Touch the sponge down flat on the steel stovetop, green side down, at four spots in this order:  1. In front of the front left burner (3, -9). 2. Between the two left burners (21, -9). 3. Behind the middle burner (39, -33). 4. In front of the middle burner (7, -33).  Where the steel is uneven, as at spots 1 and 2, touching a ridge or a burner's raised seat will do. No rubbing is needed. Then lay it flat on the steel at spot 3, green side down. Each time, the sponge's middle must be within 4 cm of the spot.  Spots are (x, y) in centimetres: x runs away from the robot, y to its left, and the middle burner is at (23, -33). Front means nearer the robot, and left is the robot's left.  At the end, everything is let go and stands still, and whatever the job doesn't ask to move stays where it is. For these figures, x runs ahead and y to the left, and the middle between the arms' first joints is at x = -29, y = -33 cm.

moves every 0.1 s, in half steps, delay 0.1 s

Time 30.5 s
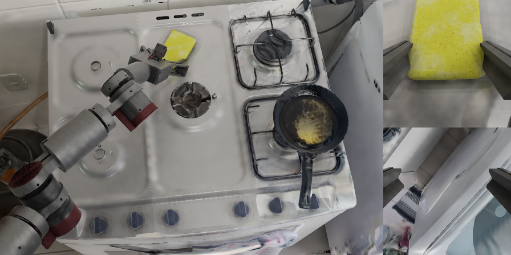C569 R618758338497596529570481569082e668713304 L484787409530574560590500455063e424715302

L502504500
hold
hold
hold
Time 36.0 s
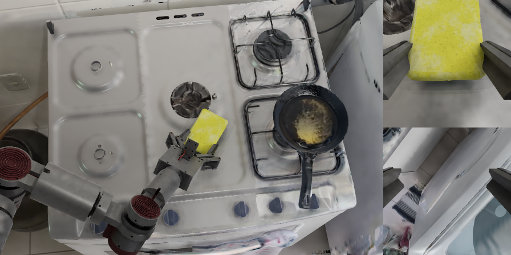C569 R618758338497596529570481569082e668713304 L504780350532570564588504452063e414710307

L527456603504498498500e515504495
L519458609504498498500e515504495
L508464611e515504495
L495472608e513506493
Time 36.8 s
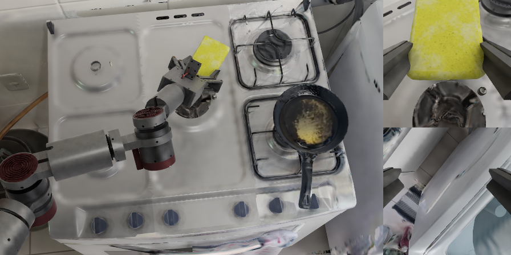C569 R618758338497596529570481569082e668713304 L504768394531568567588506453063e420712304

L455532562492496497500e515508492
L451544549492496497500e513508493
L454548535492498497500e511508493
L455552525492498499500e511508493
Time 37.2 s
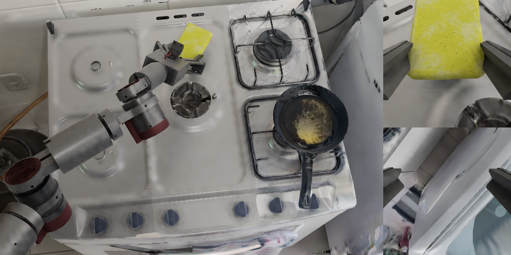C569 R618758338497596529570481569082e668713304 L493775407530570564589503455063e422713303

L464550514492498499500e513506493
L471544507e509506495
L479534504496498500500e504504496
L486522501e504500498
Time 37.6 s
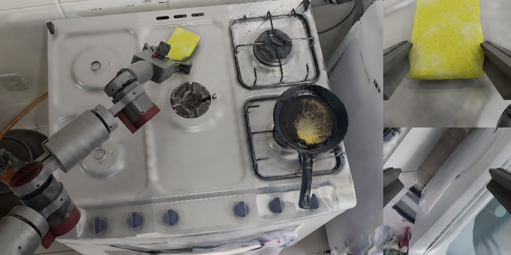C569 R618758338497596529570481569082e668713304 L486785410530573561589501455063e424715302

L498506500e502500500
hold
hold
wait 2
L500500500500500500520
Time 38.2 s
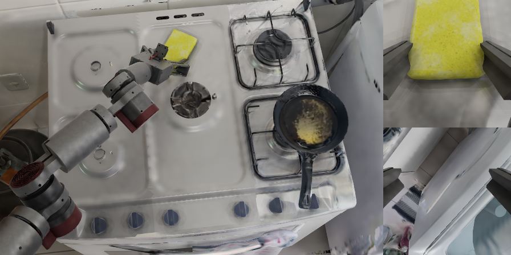C569 R618758338497596529570481569082e668713304 L485787410530574561590501456063e424715302

L498500500500500500520
L500500500500500500515
hold
hold
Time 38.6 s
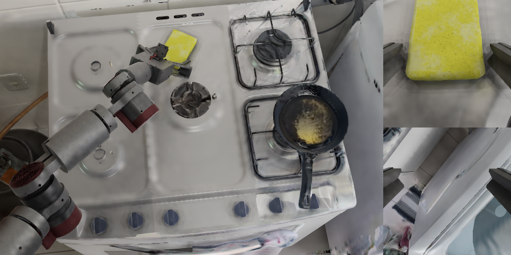C569 R618758338497596529570481569082e668713304 L485787410530574561590501456081e424715302

hold
hold
L496490496
L495478489
L489476489
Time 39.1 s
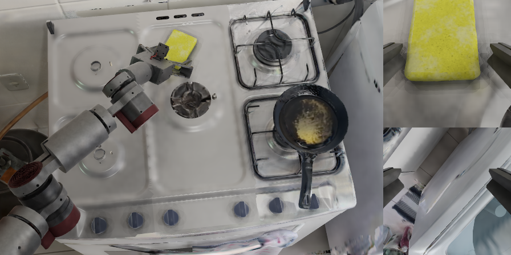C569 R618758338497596529570481569082e668713304 L486785409530573561589500455081e423715302

L489478491
L489476491
L491474489
L491476489e469494509
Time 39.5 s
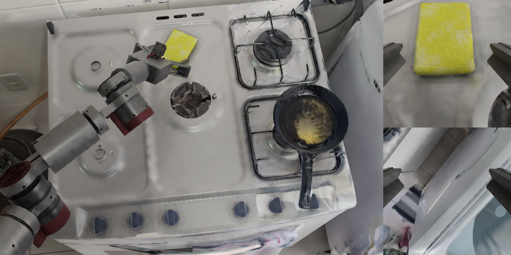C569 R618758338497596529570481569082e668713304 L484780407530574561589501455081e417716303

L493476489e471492511
L490484495
L494494499
hold
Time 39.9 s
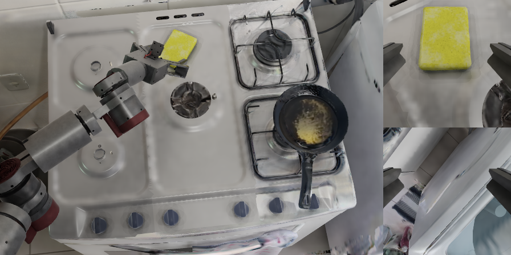C569 R618758338497596529570481569082e668713304 L483776405530574561589500455081e413716304

hold
hold
hold
hold
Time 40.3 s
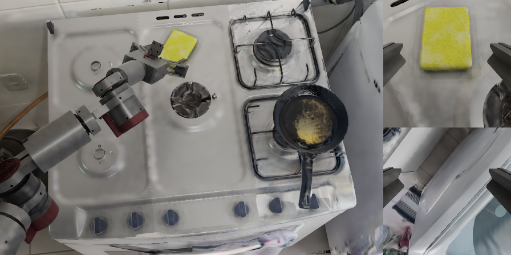C569 R618758338497596529570481569082e668713304 L483776405530574561590500455081e413716304

hold
hold
hold
hold
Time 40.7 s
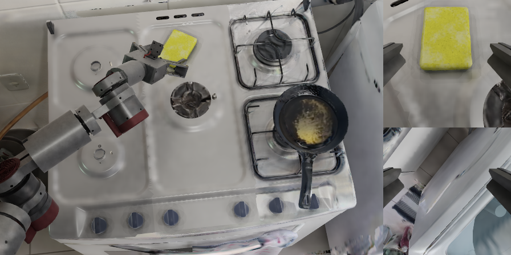C569 R618758338497596529570481569082e668713304 L483776405530574561590500455081e413716304

hold
hold
hold
hold
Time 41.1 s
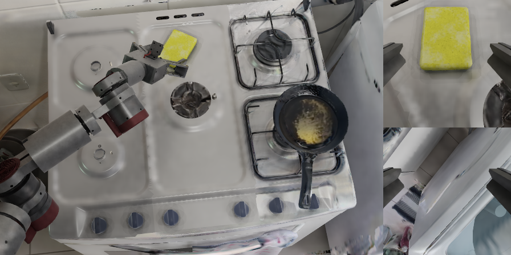C569 R618758338497596529570481569082e668713304 L483776405530574561590500455081e413716304

done
